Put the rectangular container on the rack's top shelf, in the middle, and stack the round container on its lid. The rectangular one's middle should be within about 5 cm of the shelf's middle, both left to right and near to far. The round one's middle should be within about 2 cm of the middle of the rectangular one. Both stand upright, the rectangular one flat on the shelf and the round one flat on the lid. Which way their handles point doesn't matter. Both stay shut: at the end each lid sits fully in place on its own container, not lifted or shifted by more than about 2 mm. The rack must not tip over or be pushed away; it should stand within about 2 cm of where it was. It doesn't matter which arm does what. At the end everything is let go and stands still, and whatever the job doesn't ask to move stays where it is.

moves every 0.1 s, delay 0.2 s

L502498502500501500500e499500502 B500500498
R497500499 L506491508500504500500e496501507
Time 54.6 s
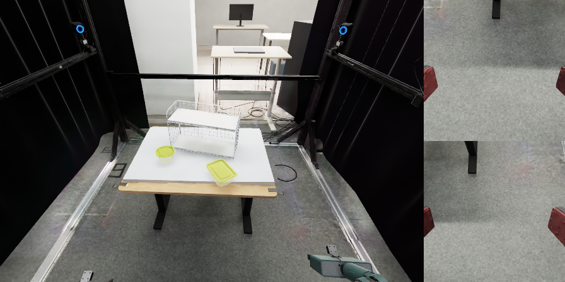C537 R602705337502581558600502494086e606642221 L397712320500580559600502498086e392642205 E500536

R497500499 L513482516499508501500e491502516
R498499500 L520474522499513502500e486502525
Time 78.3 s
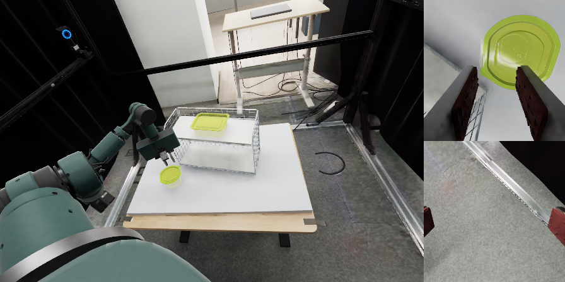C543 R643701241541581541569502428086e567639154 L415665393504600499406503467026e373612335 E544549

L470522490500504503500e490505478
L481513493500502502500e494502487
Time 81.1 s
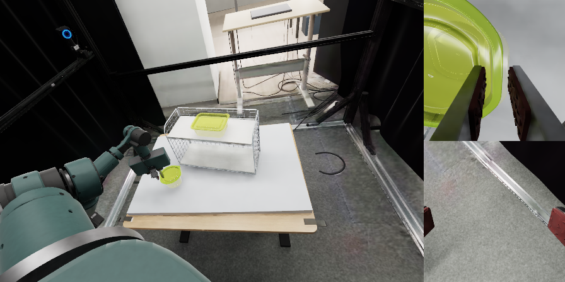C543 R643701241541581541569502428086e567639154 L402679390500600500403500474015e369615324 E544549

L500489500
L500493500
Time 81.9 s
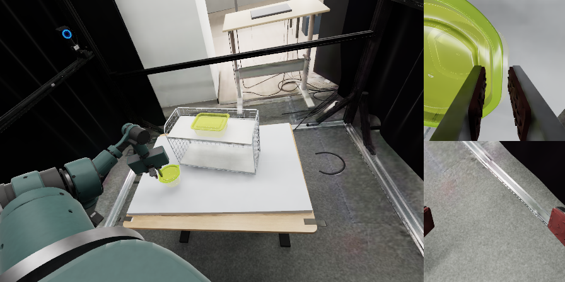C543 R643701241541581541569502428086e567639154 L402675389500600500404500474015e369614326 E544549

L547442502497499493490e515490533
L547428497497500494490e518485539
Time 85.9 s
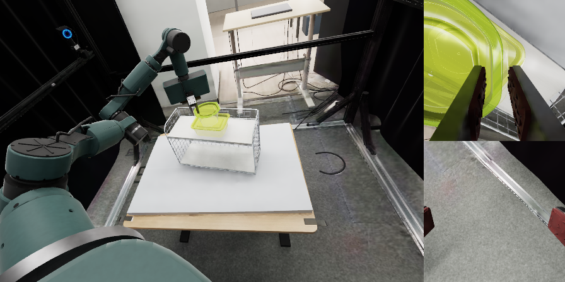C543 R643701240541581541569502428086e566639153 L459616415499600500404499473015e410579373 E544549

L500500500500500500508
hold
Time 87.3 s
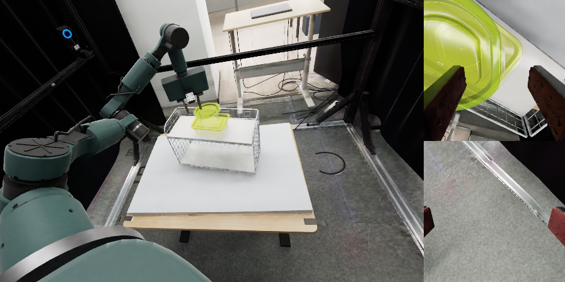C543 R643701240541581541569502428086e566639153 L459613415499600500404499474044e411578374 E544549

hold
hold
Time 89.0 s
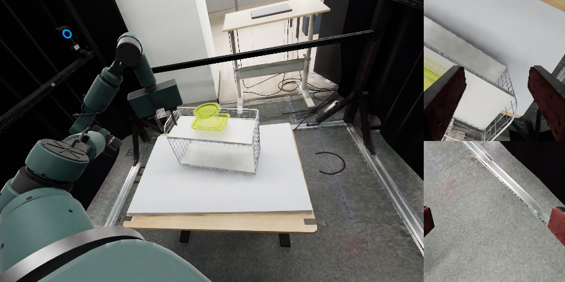C543 R643701240541581541569502428086e566639154 L438608390500600500403500474044e387581366 E544549

hold
hold
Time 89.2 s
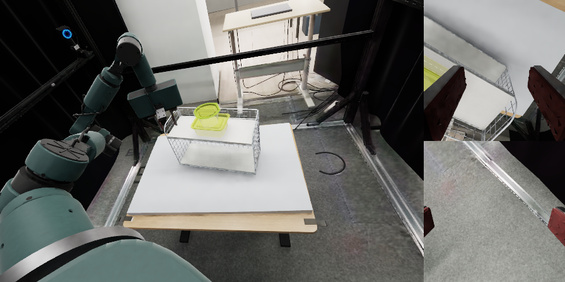C543 R643701240541581541569502428086e566639154 L438608390500600500403500474044e387581366 E544549

hold
hold
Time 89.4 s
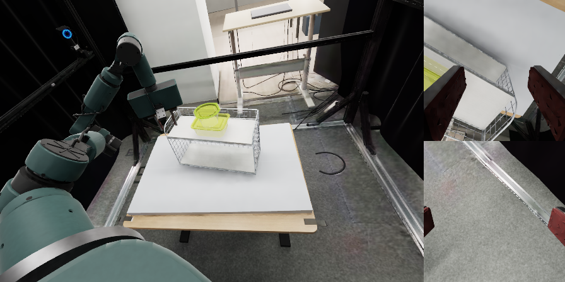C543 R643701240541581541569502428086e566639154 L438608390500600500403500474044e387581366 E544549

hold
hold
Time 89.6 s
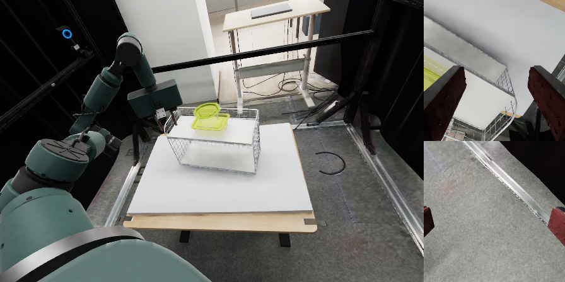C543 R643701240541581541569502428086e566639154 L438608390500600500403500474044e387581366 E544549

hold
hold
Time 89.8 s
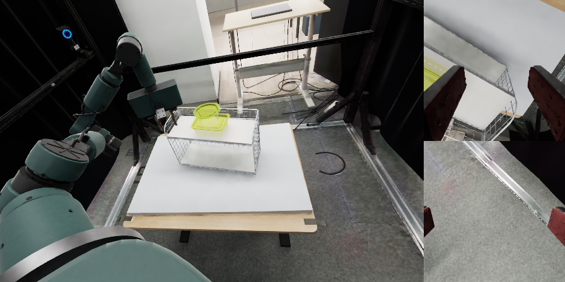C543 R643701240541581541569502428086e566639154 L438608390500600500403500474044e387581366 E544549

hold
hold
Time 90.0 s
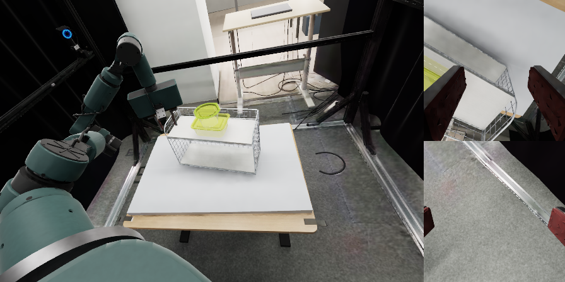C543 R643701240541581541569502428086e566639154 L438608390500600500403500474044e387581366 E544549

done
